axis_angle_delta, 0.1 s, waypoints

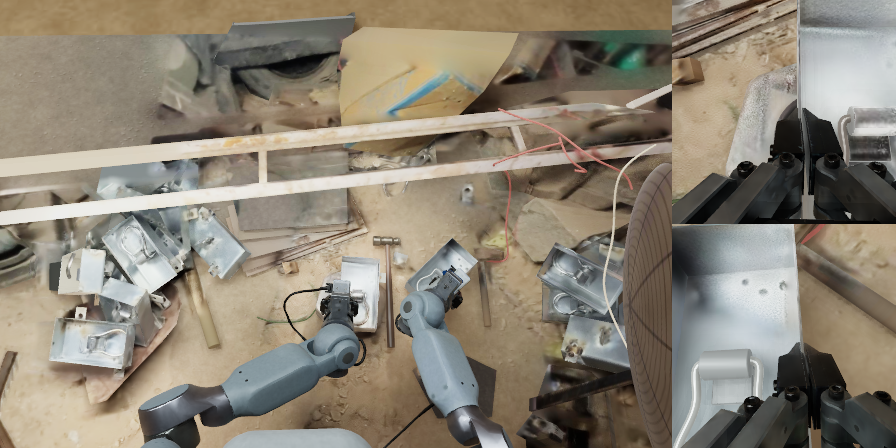R 524 -388 62, 44 -47 -77, -73 -68 0, 2. L 495 -71 122, 64 -6 -77, -9 -100 0, 2. Camera 79 -25 1546, 39 -3 -92, -2 -100 2

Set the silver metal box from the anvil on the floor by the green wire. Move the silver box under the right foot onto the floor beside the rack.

right position: 0.2 0.0 0.3; rotation: -0.26 -0.79 0.56 0.7; gripper: 0.0
left position: 0.0 -0.1 0.2; rotation: -0.85 -0.53 -0.04 0.8; gripper: 0.0
